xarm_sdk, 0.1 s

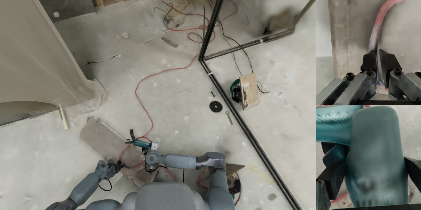R 359 63 147, 29 8 -95, -20 -97 -15, 76. L 292 278 55, 25 -28 -93, 80 -47 36, 8. Camera 78 17 1524, 45 -1 -90, -3 -100 0
right.set_servo_cartesian([359.0, 63.5, 146.8, -171.3, -15.4, -14.3])
right.set_gripper_position(633)
left.set_servo_cartesian([292.0, 278.3, 55.0, 158.8, 6.5, 57.0])
left.set_gripper_position(65)

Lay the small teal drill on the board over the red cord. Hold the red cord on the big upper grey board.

right.set_servo_cartesian([326.8, 101.8, 140.1, -171.5, -15.0, -15.0])
right.set_gripper_position(286)
left.set_servo_cartesian([292.2, 278.4, 55.0, 158.8, 6.5, 56.9])
left.set_gripper_position(0)
